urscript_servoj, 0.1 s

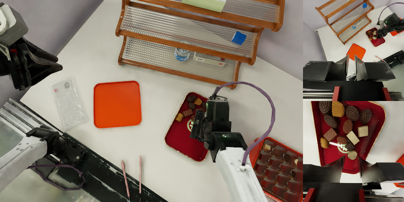R joints 32 106 67 -31 5 11, 325 -118 38, 35 12 -93, 31 -95 0, 44. L joints 15 54 88 -71 36 24, 207 283 372, 80 -36 -48, -40 -92 1, 20. Camera 150 -1 762, 24 14 -96, 53 -85 1
servoj([0.5631, 1.8447, 1.1722, -0.5331, 0.0813, 0.1939]) # right
rq_move(124) # right
servoj([0.2650, 0.9410, 1.5351, -1.2449, 0.6324, 0.4178]) # left
rq_move(195) # left

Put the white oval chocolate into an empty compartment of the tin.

servoj([0.5568, 1.8598, 1.1561, -0.5001, 0.0825, 0.1959]) # right
rq_move(122) # right
rq_move(197) # left
